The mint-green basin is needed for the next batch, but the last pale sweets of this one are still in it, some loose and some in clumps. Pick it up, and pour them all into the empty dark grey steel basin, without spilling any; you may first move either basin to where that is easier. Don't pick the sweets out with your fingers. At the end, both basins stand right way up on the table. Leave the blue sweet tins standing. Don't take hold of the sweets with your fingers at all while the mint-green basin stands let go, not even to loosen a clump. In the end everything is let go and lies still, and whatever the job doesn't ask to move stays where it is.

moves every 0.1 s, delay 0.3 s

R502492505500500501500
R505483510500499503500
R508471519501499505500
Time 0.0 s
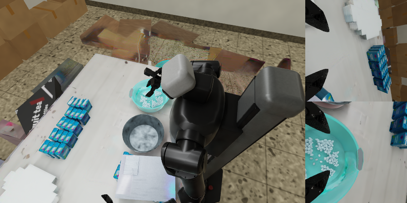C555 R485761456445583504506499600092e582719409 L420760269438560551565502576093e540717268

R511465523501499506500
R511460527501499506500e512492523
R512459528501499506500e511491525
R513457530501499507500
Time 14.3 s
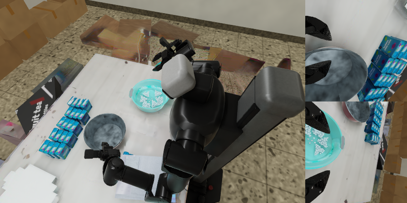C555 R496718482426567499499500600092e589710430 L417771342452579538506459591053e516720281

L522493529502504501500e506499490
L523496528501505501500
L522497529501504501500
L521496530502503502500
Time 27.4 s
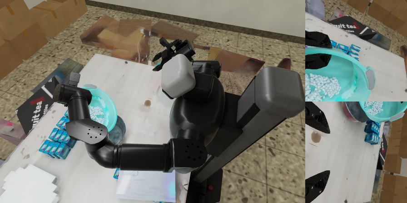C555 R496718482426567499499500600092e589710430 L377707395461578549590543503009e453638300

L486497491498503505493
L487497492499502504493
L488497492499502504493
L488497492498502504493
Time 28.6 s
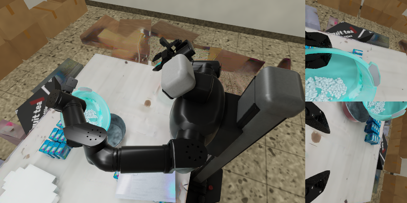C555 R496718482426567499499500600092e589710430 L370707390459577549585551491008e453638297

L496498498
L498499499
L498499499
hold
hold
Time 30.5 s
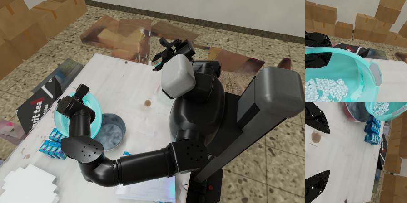C555 R496718482426567499499500600092e589710430 L370699388438555556559580488007e453638283

L516495502503504508495
L517496501502503508495
L518498499501503508495
L519497499502504508495
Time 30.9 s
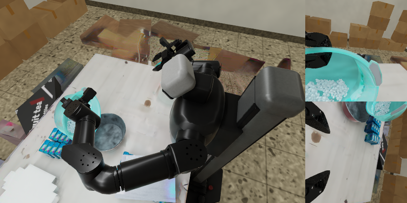C555 R496718482426567499499500600092e589710430 L374697389435546561549586487007e454640278

L519497498502503507495
L518498497502503507495
L520498498503503507495
L520500497503503507495
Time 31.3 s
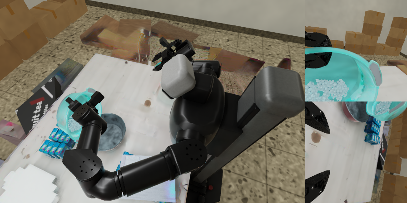C555 R496718482426567499499500600092e589710430 L382695388433536565538592488007e455641273

L521501496502504507495
L520500496502503507495e504513487
L520500495503503507495e504514487
L521499495504503507495
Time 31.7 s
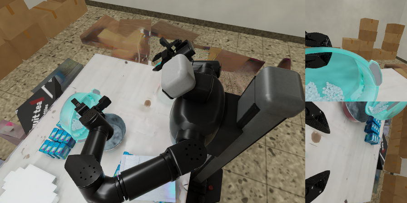C555 R496718482426567499499500600092e589710430 L389694387433527570527596490007e456644268

L521499495503503507495
L522504494502503507495
L521504493503503507495
L521506492503503506495
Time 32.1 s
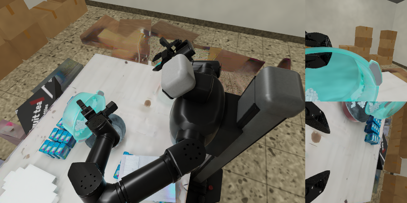C555 R496718482426567499499500600092e589710430 L397693385434517573517598493007e458647264

L521506491502503506495
L521508490502503505495
L520509490503503505495e507514488
L520509490503503506495e507516488
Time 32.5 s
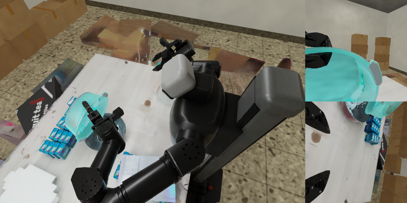C555 R496718482426567499499500600092e589710430 L404693383436507576507600497007e459650261

L519510490502503505495
L516508492502502504495
L513508493502502503495
L509506496
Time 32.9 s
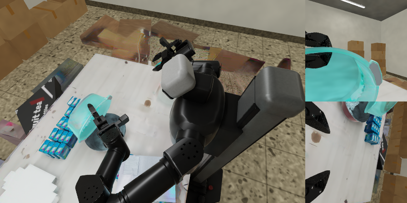C555 R496718482426567499499500600092e589710430 L411694380439497579497600501007e462654257

L507506496
L507504496501501501495
L508504496501501502495
L507505496501501502495
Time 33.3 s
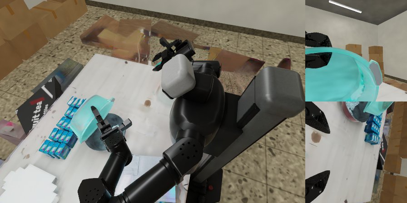C555 R496718482426567499499500600092e589710430 L415696377441493581493600503007e463656255

L507504496
L507505496501501502495
L506504497
L503504498
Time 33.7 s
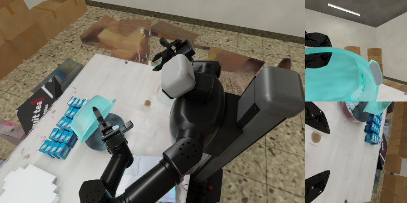C555 R496718482426567499499500600092e589710430 L418696376443490581490599505007e463656254

L502503499
L502502500
L502502500
L502502500
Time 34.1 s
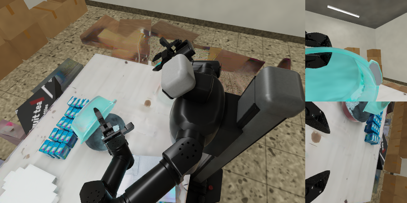C555 R496718482426567499499500600092e589710430 L419697375444489582489599506007e464657254

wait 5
L499499504501498496495
L497498508502496492495
L497494514504495489495
L496493517505494486495
L497492520505493484495
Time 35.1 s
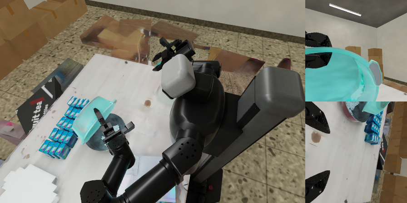C555 R496718482426567499499500600092e589710430 L419697376440491580494600507007e463658255

L496491520505492484495
L497489521506493485495
L496489521507493485495
L495490521507492484495
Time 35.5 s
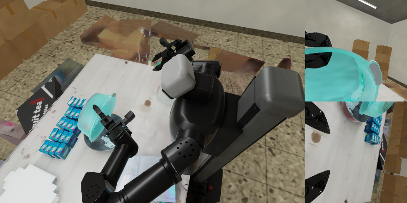C555 R496718482426567499499500600092e589710430 L416697383431502572516598513007e461662262

L494490520506492484495e498521526
L496492520506492484495e500524528
L498497519507492483495
L501502520507492484495
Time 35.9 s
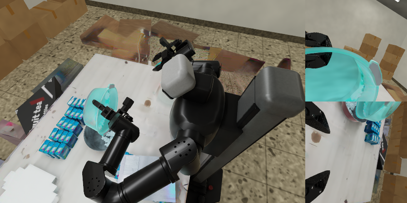C555 R496718482426567499499500600092e589710430 L415695389425512565533592521007e459667270

L502505520506491484495
L505512521506492483495
L508515521507492482495
L509520519506492482495
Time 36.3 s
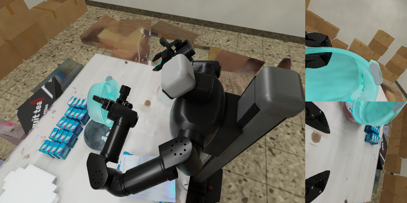C555 R496718482426567499499500600092e589710430 L415696397422527556552578535007e460677285

L511522520506492482495e511514531
L510522520505492482495e509509529
L510521520505492483495
L511521520506491483495
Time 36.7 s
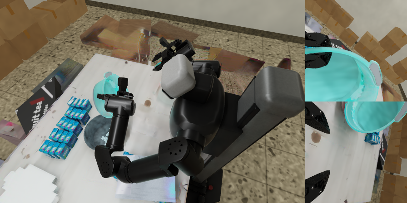C555 R496718482426567499499500600092e589710430 L418703404423539551563563546007e464686297

L513523520506492482495e509504522
L515525518506492481495e506501517
L514525515505492483495
L518527514505492483495
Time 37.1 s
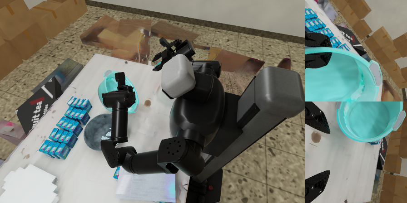C555 R496718482426567499499500600092e589710430 L422711412428553545569544558007e469690309

L520529512505493483495
L521529509505494484495e507507503
L521529507505493486495e505506499
L521529504503494487495
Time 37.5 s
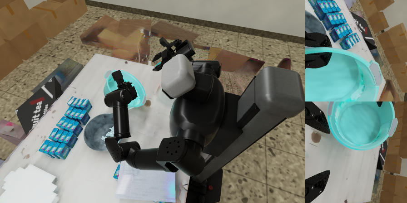C555 R496718482426567499499500600092e589710430 L429723418439567542569520569007e473693315

L523530503503495487495
L524529505504494487495
L523529505504494486495e506507496
L524529505505494486495e502505495
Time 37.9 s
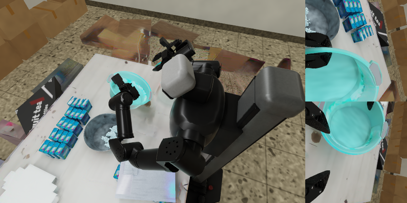C555 R496718482426567499499500600092e589710430 L437735420448575540565504576007e476696315

L521528503504495488495
L523530503503495487495
L523530504504495487495
L521529505504495488495e506506496
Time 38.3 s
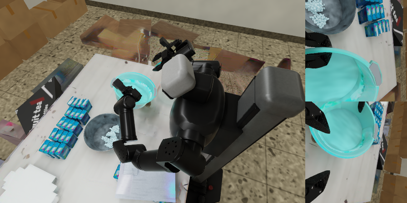C555 R496718482426567499499500600092e589710430 L446746421458581541557489581007e480700314

L519530504503495489495e503504496
L516532502502496492495
L514533501502497493495
L513534501502498494495
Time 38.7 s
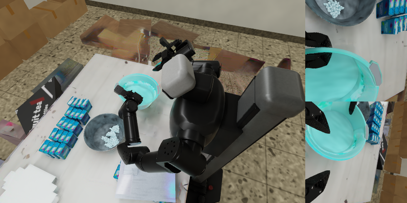C555 R496718482426567499499500600092e589710430 L454757423468585542548476584007e484704313

L511533502502498495495
L507521501501499497495e498498500
L505518501e495497500
L501518502501500499495
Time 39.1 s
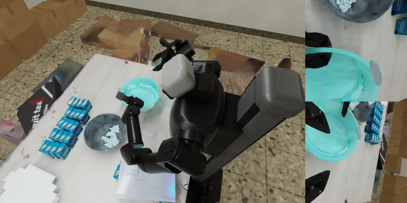C555 R496718482426567499499500600092e589710430 L458771423473586543543471585007e486706312

L502522500
L503512502
L503509502
L502509503
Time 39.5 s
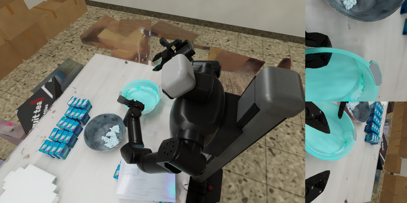C555 R496718482426567499499500600092e589710430 L459778423474587543543470585007e486705313

L503510501e496497501
L503508502e494496501
L500507501
L500507501
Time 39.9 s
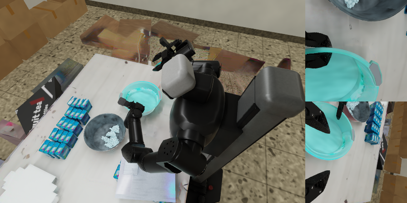C555 R496718482426567499499500600092e589710430 L459782423475587543542470586007e487706313

L501506501
L502505502
L502504502
L502503501
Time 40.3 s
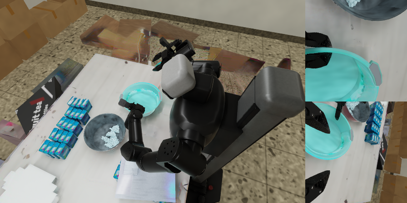C555 R496718482426567499499500600092e589710430 L459785422474587543543470586007e486705314

L502503500e496497501
L502503500e496497500
L501502500
L500502499
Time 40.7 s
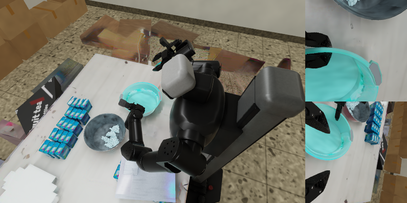C555 R496718482426567499499500600092e589710430 L459786423475586543542469585007e486705314

L500502499
L500502499
hold
L500502499500499500533
L500501499500499500533
L501501499500500500527
L500499500500500500511
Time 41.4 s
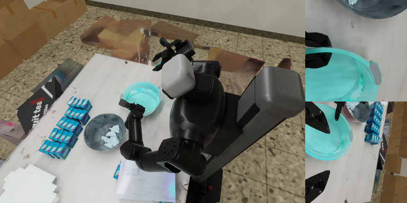C555 R496718482426567499499500600092e589710430 L459786424475586544542469585011e486704314

hold
L500498501
hold
hold
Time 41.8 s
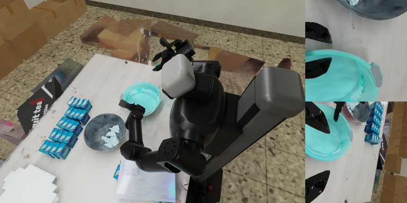C555 R496718482426567499499500600092e589710430 L460787423475587543542470586038e486704314

L503489495
L506478489
L508464482
L508455476
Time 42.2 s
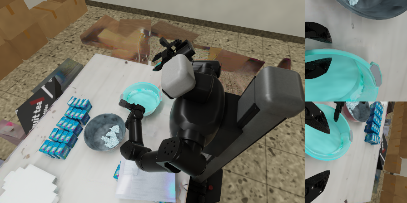C555 R496718482426567499499500600092e589710430 L460785422474587543542470586038e485705312

L502451472499500500500
L495451469497499501500
L489450469497498502500
L487450469498498502500
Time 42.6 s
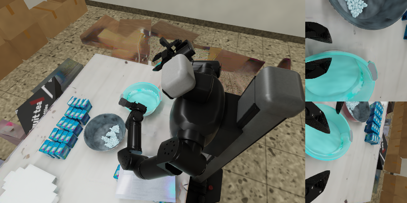C555 R496718482426567499499500600092e589710430 L463771414475587542541471586038e482705303

L487456471498499502500
L488462474498499502500
L492478487
L496492497e494494497
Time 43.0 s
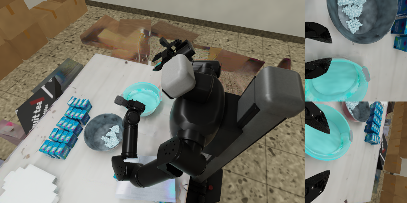C555 R496718482426567499499500600092e589710430 L459750399472589536539477589038e477702293

Le496496499
hold
hold
hold
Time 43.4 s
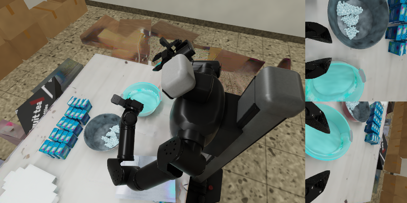C555 R496718482426567499499500600092e589710430 L457745395471589535539478589038e475699290

hold
hold
hold
hold
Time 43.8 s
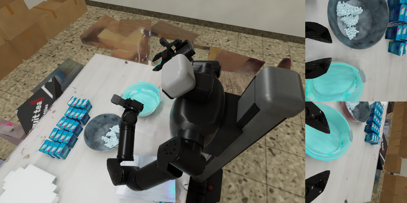C555 R496718482426567499499500600092e589710430 L457745395471589535539478589038e474699289

hold
hold
hold
hold
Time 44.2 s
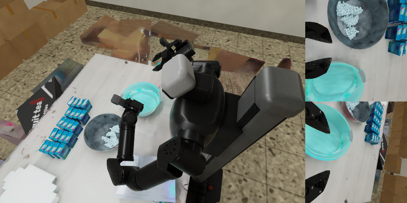C555 R496718482426567499499500600092e589710430 L457745395471589535539478589038e474699289

hold
hold
hold
hold
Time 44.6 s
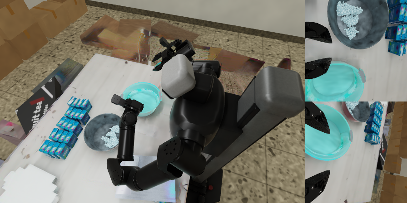C555 R496718482426567499499500600092e589710430 L457745395471589535539478589038e474699289

done
